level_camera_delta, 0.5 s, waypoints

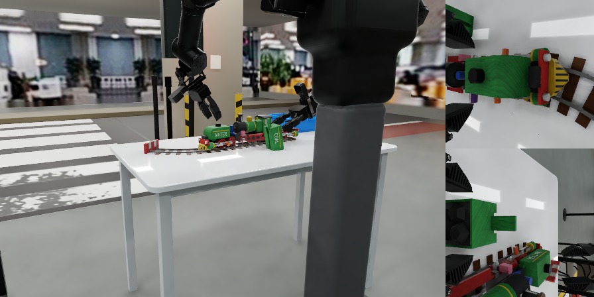R 241 244 1441, -80 43 -43, -47 0 88, 76. L -41 202 1419, 42 85 30, -58 0 82, 67. Camera 344, 0 23 97, 100 0 0

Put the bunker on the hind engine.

R492506495501499499501 L500500500499499501501
